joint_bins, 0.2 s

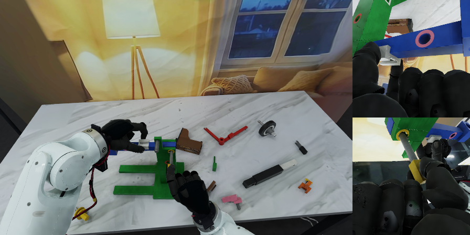R joints -84 -71 40 -72 -85 28 -84, 358 12 222, 55 83 8, -3 12 -99, 13, tips 20 -134 198, 28 -140 193, -1 -111 118, 8 -116 107, 22 -114 97. L joints 89 -74 -86 -119 60 -12 -45, 450 98 233, -2 -69 -72, 100 -2 -1, 26, tips -13 137 198, -3 162 190, -10 125 107, -2 127 93, 8 125 80. Camera 77 -4 704, 72 -1 -70, -4 -100 -2

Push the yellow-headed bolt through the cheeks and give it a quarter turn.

130 127 128 131 128 127 128 0 128 128 128 128 128 128 128 128 128 128 128 128 128 128 128 128 128 128 128 128 128 128 0 128 128 128 128 128 128 128 128 128 128 128 128 128 128 128
